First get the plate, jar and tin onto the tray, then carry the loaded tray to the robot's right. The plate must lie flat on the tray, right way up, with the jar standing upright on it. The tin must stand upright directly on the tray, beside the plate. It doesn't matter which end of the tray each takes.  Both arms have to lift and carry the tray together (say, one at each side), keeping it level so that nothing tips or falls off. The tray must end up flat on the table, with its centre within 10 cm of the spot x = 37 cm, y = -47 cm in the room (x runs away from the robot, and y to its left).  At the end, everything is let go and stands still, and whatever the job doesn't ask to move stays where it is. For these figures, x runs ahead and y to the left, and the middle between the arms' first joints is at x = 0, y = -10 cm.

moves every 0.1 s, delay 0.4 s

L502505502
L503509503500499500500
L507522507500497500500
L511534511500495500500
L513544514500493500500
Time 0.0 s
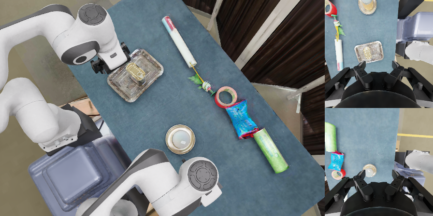C577 R521735239501600497420498440085e425649173 L452735341498600497417497444085e356648277

L513551515500492500500
L513550515500492500500
L513549515500492500500
L513548515500492500500
L513547515501492500500
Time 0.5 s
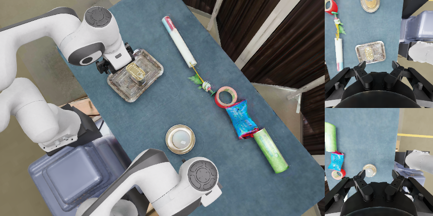C577 R521735239501600497420498440085e425649173 L456744344499600498419498441085e362646281

L513548515501492500500
L513547514500492500500
L512544513500493500500
L509534510500494501500
L509528508500494501500
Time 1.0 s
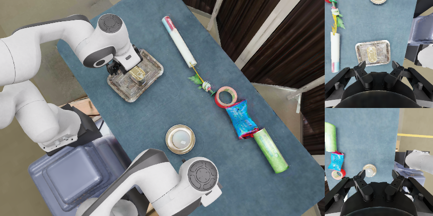C577 R521735239501600497420498440085e425649173 L461760349500600499424499435085e375642289

L509522508501495500500
L509519508501495500500
L508517508501496500500
L506515507501496500500
L505514506501497500500
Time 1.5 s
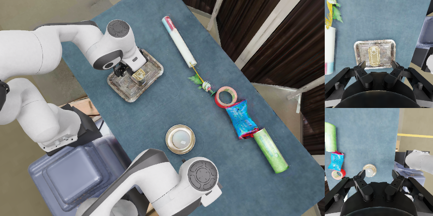C577 R521735239501600497420498440085e425649173 L464772353500600499428499431085e386641297

L505513506501497500500
L504512505500497500500
L505512506500497500500
L504510505
L503507504
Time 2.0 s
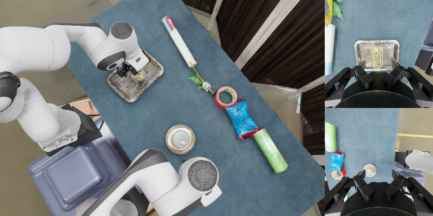C577 R521735239501600497420498440085e425649173 L466777354500600499430499429085e391642301

L502505502
L502503502
L502503502
L502503502
L501503501
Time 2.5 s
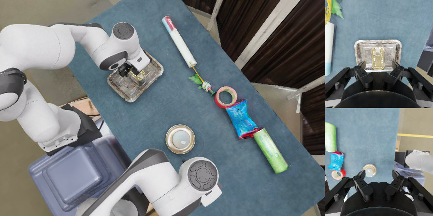C577 R521735239501600497420498440085e425649173 L467780355500600499430499428085e394642303

L501503501
L501503501
L501503501
L501503501
L501503501
L501502501
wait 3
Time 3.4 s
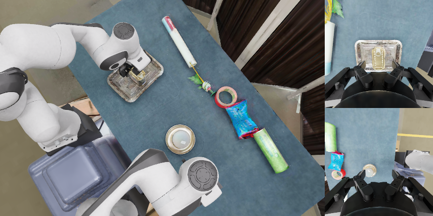C577 R521735239501600497420498440085e425649173 L467780356500600499431499427085e394642303

hold
L500505500
L500511500
L500525500
L500536499
L499541499
L499542498
L498532498
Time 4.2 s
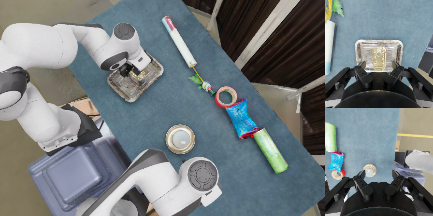C577 R521735239501600497420498440085e425649173 L468782356501600499432500427085e397643306

L499521499
L499510500
L500502501
L501499501501501500460
L500498501501501500460
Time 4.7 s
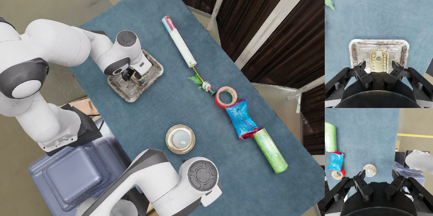C577 R521735239501600497420498440085e425649173 L468795355500600499432499427085e405646312

L500499501501501500460
L499499501501500501460
L499499500501500501460
L499499500501501501460
L499499500501501501460
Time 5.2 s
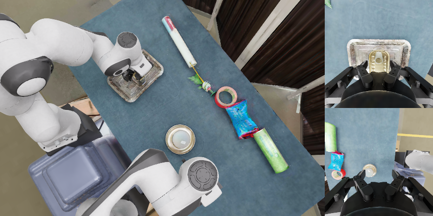C577 R521735239501600497420498440085e425649173 L468796356500600499432499427064e407647313

L499499500501501501460
L499499500501501501460
hold
hold
hold
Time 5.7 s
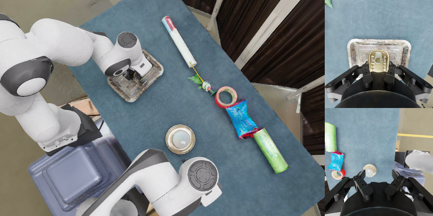C577 R521735239501600497420498440085e425649173 L468796356500600499432499426051e407647313

hold
L498497500
L498494500
L499489504
L501484508
L506483518
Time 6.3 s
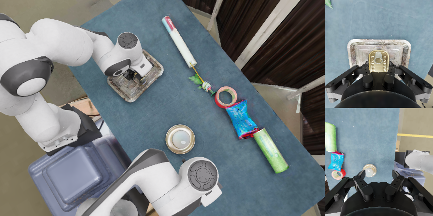C577 R521735239501600497420498440085e425649173 L468796356500600500432500427051e407647313

L510483528
L513486537
L513490540
L511495535499503501490
L509499530498503501490
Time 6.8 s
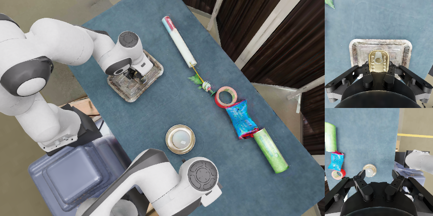C577 R521735239501600497420498440085e425649173 L470794358500600500432500426051e407647314

L508501525498504501490
L507501521498503501490
L506499518498503501490
L504500513498503501490
L503502510498503501490
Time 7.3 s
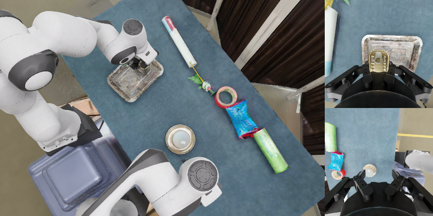C577 R521735239501600497420498440085e425649173 L474793369501600501433501426051e410649317

L501501507498503501490
L499502505498503501490
L498503503499503500490
L498501503
L499500503
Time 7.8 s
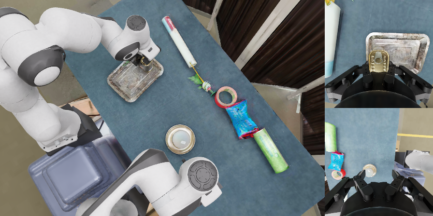C577 R521735239501600497420498440085e425649173 L476795373500600500433500426051e412651320

L499500503
L499500503
L499500503
L499500503
L499500503
L499500503
L499500503
L500500502
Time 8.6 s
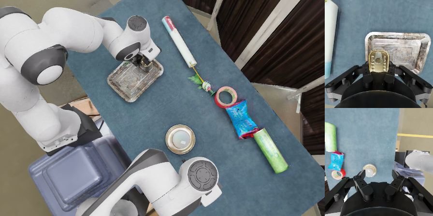C577 R521735239501600497420498440085e425649173 L476796373499600500432500426051e413651321

hold
hold
hold
hold
R501504501500498500500 L501500500499499500527
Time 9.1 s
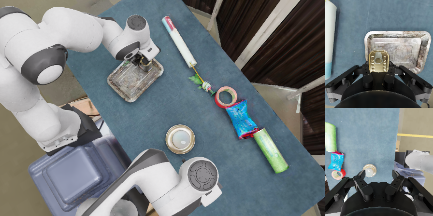C577 R521735239501600497420498440085e425649173 L475796374500600500431500428051e413651321

R502507502500496500500 L502500500500499500527
R504518505500491500460 L502500500500500500527
R507528507500486500460 L501500499500500500521
R509541510500481500460 L500496498499500500513
R510550512500477501460 L499492497
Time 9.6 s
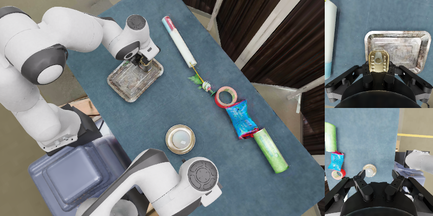C577 R521735239501600497420498440085e425648173 L475796374500600500431500428057e413651321

R508542509500481501460 L499492497
R509543509500480501464 L498480496
R511544509500478500474 L497468494499499501500
R509535507500482499484 L496469492
R509540508500481500493 L498464485496496502500
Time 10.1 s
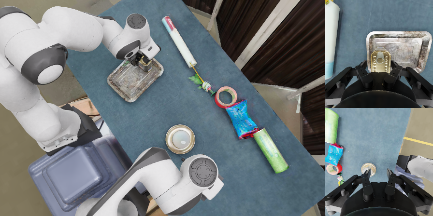C577 R523745243501600498434499425043e431646176 L476795375501600500431501428078e413651321

R510543509500479500500 L499462478494493503500
R509536508500482500500 L499470478494493503500
R509541508499481500500 L504475468492489503500
R510544509499479500500 L508481458490484503500
R509536507499482499500 L507487462491486503500
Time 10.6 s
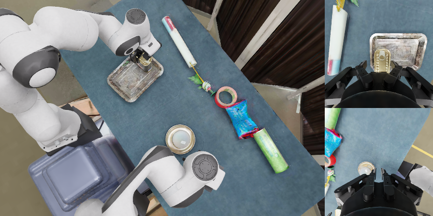C577 R526757246501600499453499412017e441643181 L477786375502600499432500426078e409649317

R509541508499481500500 L510491457489484504460
R510544509500478500500 L511494453488481504460
R509536508500482500500 L508495460489484504460
R510539509500481500500 L509498457489483504460
R511541510501480500500 L511500454488481505460
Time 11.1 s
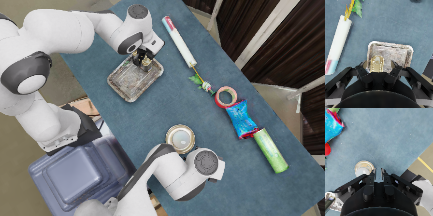C577 R529770249500600499473499404017e452641189 L481780366502599490442493419075e406647314

R510533510501484500500 L508501460489484505468
R510532510504484501500 L510504457488483505477
R509531510507484502500 L511507454487481505486
R508524509507487502500 L509507460489484505495
R507521506510488503500 L510508457488483505500
